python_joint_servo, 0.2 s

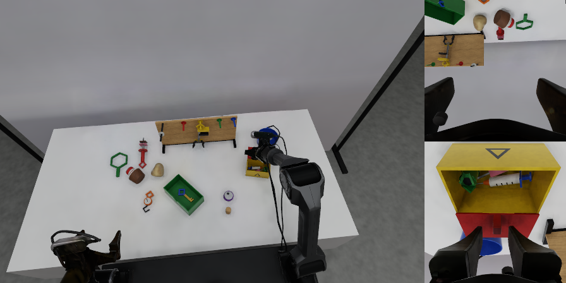R joints 3 123 -68 -37 17 53, 466 -272 85, 48 -13 -87, 23 97 -2, 32. L joints -4 -2 -27 -1 63 4, 110 295 303, 86 -8 -50, 9 100 1, 99. Camera -89 -33 1042, 56 -3 -83, -8 -100 -2
right.servo_j([0.049, 2.150, -1.191, -0.640, 0.301, 0.918])
right.gripper.move(0.032)
left.servo_j([-0.068, -0.039, -0.466, -0.026, 1.102, 0.065])
left.gripper.move(0.099)

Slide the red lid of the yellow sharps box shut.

right.servo_j([0.048, 2.171, -1.195, -0.662, 0.275, 0.945])
